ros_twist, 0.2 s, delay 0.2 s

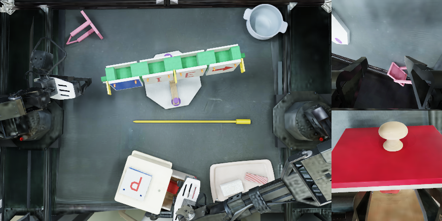R -237 -39 50, 5 15 -99, -95 31 0, 43. L 135 280 103, 46 -41 -78, 16 91 -38, 62. Camera 4 -9 862, 4 1 -100, 0 -100 -1

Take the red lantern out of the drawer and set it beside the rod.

right_twist: {linear: {x: 0.006, y: 0.023, z: 0.000}, angular: {x: -0.09, y: 0.04, z: -0.03}}
right_gripper: {position: 0.044}
left_twist: {linear: {x: 0.000, y: 0.000, z: 0.000}, angular: {x: 0.00, y: 0.00, z: 0.00}}
left_gripper: {position: 0.062}
